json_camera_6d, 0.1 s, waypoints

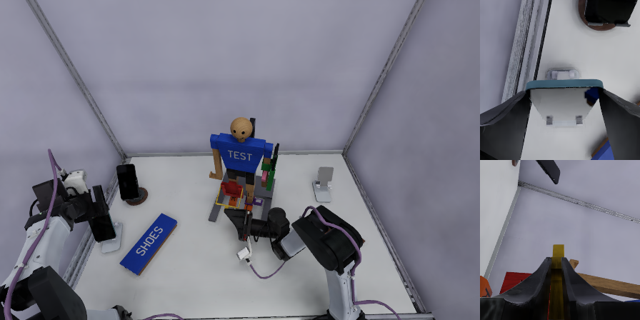R -44 192 796, -99 -9 13, -8 -43 -90, 12. L -505 171 770, -20 -6 98, 96 -19 19, 70. Camera 836, 0 -69 -72
{"right": {"position": [-0.044, 0.192, 0.796], "rotation": [-0.135, 0.900, -0.414, -0.082, -0.426, -0.901], "gripper": 0.012}, "left": {"position": [-0.505, 0.171, 0.770], "rotation": [-0.176, -0.980, -0.093, 0.964, -0.190, 0.186], "gripper": 0.070}}

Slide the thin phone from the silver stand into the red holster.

{"right": {"position": [-0.044, 0.192, 0.796], "rotation": [-0.137, 0.901, -0.411, -0.082, -0.423, -0.902], "gripper": 0.000}, "left": {"position": [-0.505, 0.146, 0.752], "rotation": [-0.166, -0.981, -0.100, 0.966, -0.182, 0.186], "gripper": 0.028}}
